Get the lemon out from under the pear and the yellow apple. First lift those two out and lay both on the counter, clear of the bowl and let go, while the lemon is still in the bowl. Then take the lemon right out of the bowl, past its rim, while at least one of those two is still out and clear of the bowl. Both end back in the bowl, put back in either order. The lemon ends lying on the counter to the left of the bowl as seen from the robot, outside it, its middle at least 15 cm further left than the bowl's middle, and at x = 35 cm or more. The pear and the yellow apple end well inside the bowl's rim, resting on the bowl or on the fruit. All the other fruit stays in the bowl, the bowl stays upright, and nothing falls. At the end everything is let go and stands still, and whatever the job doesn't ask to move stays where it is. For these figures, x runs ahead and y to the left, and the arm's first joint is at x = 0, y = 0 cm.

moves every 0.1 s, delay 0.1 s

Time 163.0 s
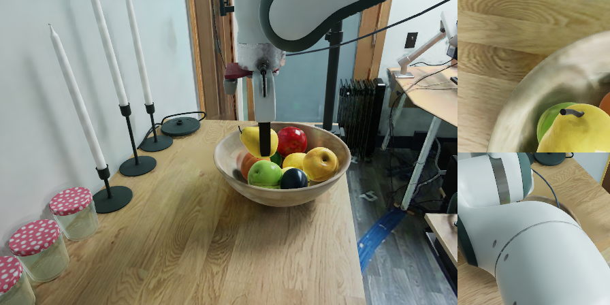C530 R505584395501600498505502600071e613499350

R481500472501504500500
R480501473501503500500
R480504474500504500500
R480506475501504500500
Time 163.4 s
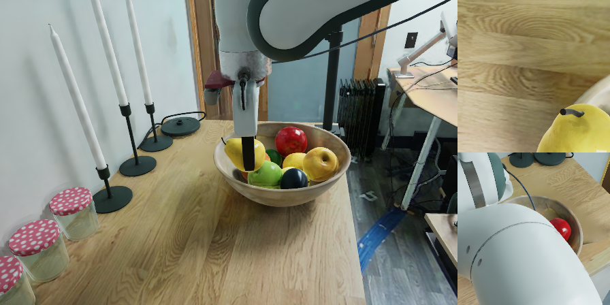C530 R497585383501600498510502599071e609500349

R479507474501504500500
R480509474501504500500
R481513475501504500500
R482515476501504501500
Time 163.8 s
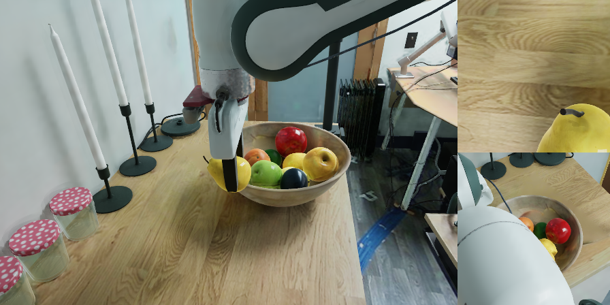C530 R488589370501600499517501599071e603503347

R482518477501504501500
R483519479501504500500
R485524482501504500500
R486526483501504500500
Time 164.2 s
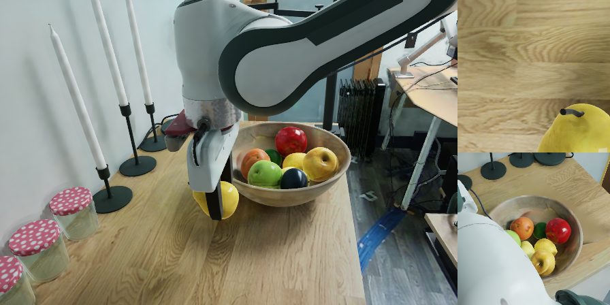C530 R482598361501600499522500597071e598506346

R490529487501503501500
R492529490501503500500
R496519495
R497512498
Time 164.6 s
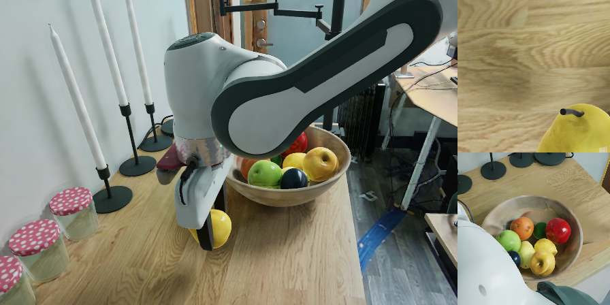C530 R480608358501600500525500597071e594508346

R498508499
R499513499
R499516499500501501500
R499513499
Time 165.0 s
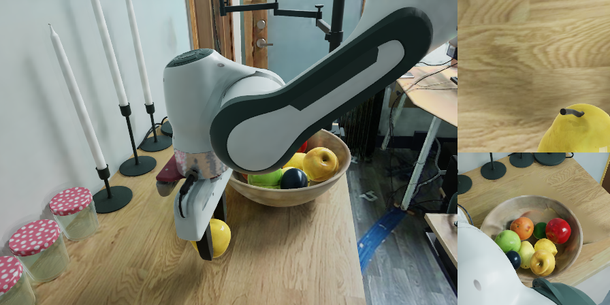C530 R479613357500600500526500597071e592510346

R500510500
R499508500
R499505500
R499505500
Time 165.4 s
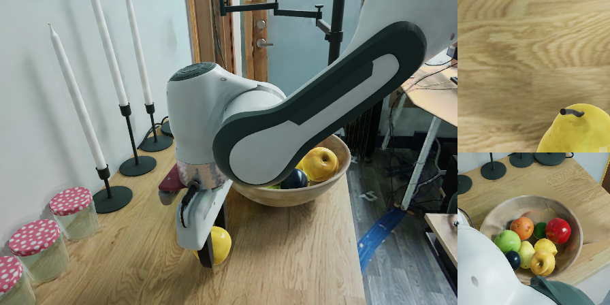C530 R479616357500600500526500597071e591510346

R500505500
R500508500
R500508500
R500504500501500500514
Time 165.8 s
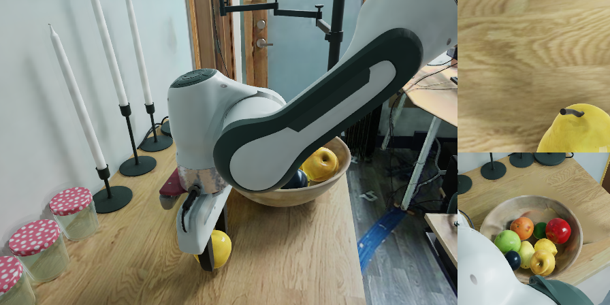C530 R479619357500600500526500597071e590511346

R500501500501500500509
R499499500501500500506
hold
hold
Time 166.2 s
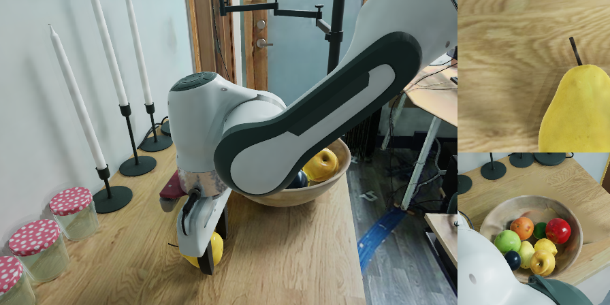C530 R479619357500600500526500597079e590511346

hold
hold
hold
hold
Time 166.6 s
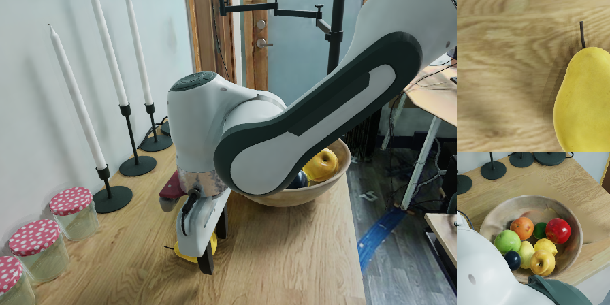C530 R479619357500600501526499597079e590511346

hold
R500490500
R500478500
R506459503
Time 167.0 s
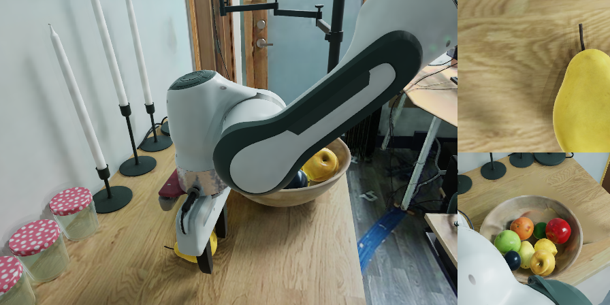C530 R479616357500600501526499597079e592510346

R512448506499501500500
R524453513499503500500
R532463519499503500500
R534478519500503500500
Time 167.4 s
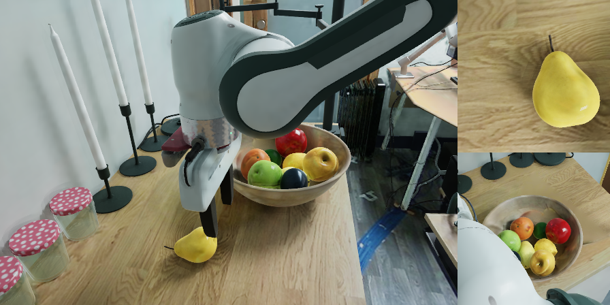C530 R487597363500600501530499596079e601504345

R530482516
R528486514499502500500
R529487516499503500500
R531488517
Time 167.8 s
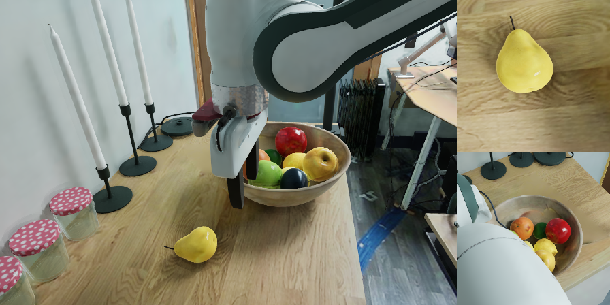C530 R498590370500600500534500594079e613499345

R531489515500502500500
R530490515500503500500
R530491517
R531492518500502501500
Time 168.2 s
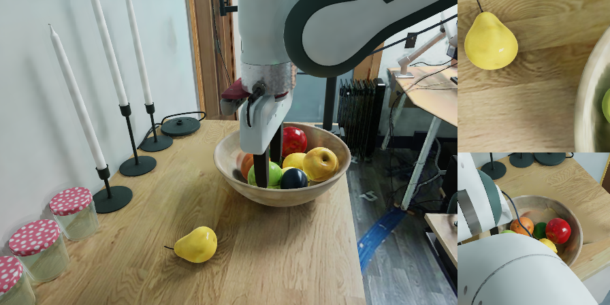C530 R510585378501600500537499593079e623496344

R532492517500503501500
R531493517
R530493517500502500500
R531494518
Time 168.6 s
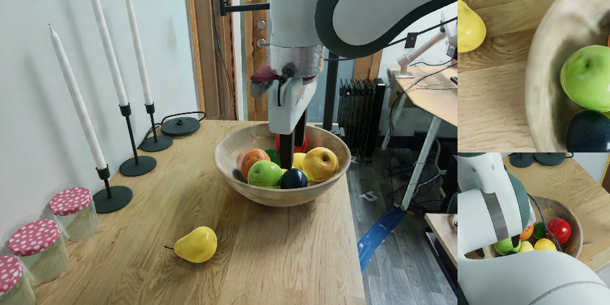C530 R522582385500600500541500591079e633494343

R531494517500502500500
R531494517500503500500
R529495516
R519497510
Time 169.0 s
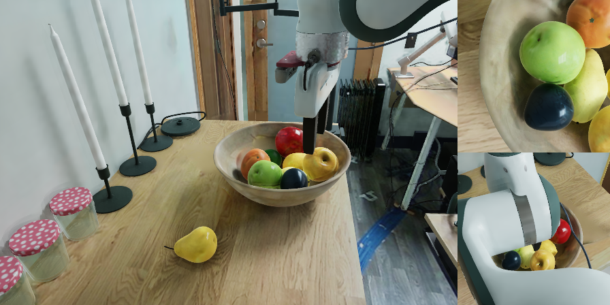C530 R534579393500600500544500590079e640494342

R512499505500501501500
R510500504
R513499507
R514498508
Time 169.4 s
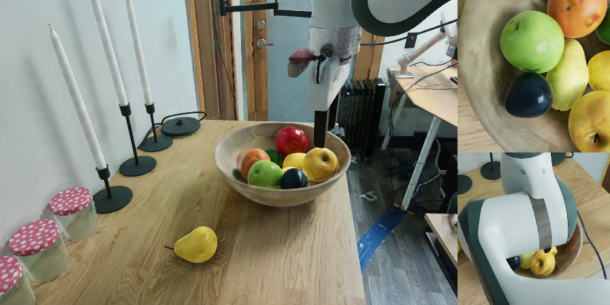C530 R539579396500600500545500589079e644494341

R508499503
R507499503
R507499503500500500500
R509499504
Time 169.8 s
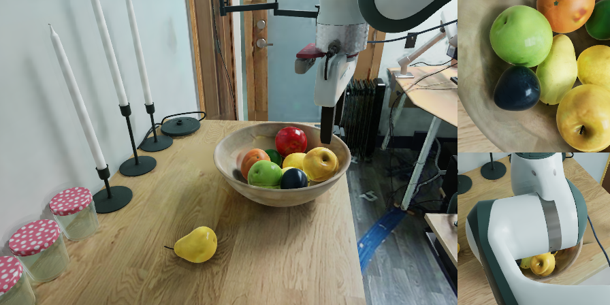C530 R542578398500600500545500589079e646494340

R506499502
R505500501
R506500503
R508499504
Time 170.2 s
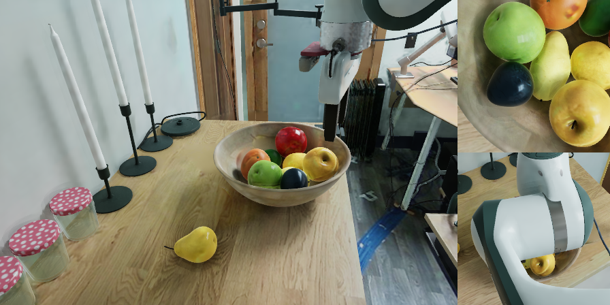C530 R544578399500600500546500589079e647494340

R508499503
R505500501
R502501500
hold
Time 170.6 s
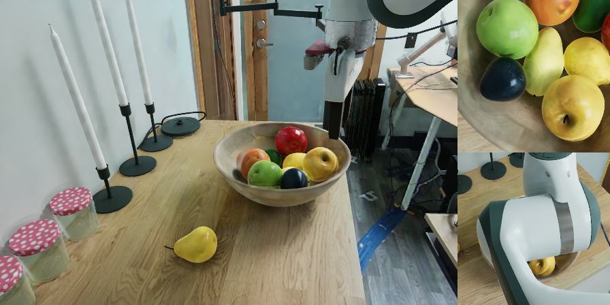C530 R546578400500600500546500589079e647494340

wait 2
R494507502502500499500
R488513504505500497500
R483523506508500495500
R481527507509500495500
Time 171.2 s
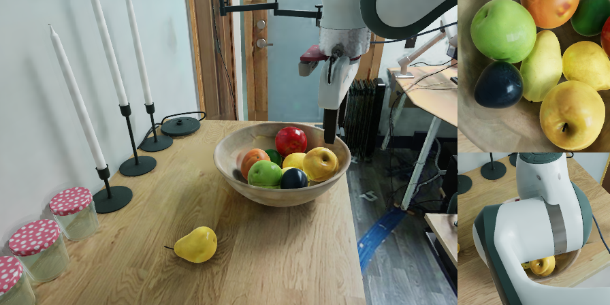C530 R542583402503600506545493589079e643494341

R488529508509500496500
R494529508508500496500
R499519505504500498500
R499512503
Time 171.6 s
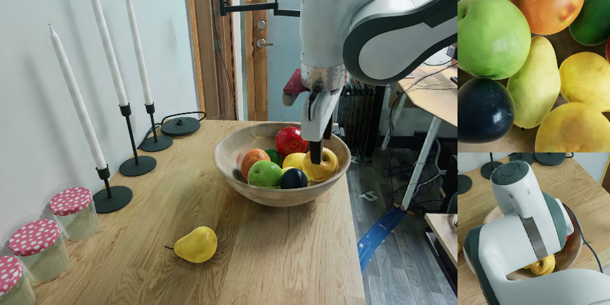C530 R539594404509598517544481588079e636494343

R501509502
R502514502
R501516502
R500513503
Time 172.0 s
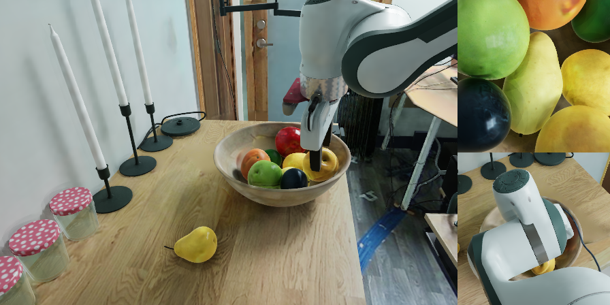C530 R539599405508598516544482588079e634494344

R500510502
R501509502
R501506501
R500505501
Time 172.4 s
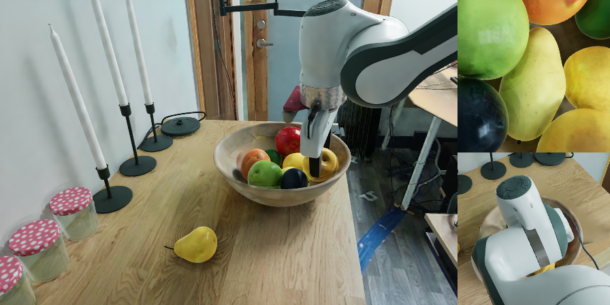C530 R540602406508598516544482588079e633494345

R500505501
R500508502
R501508502
R500505501501500500495
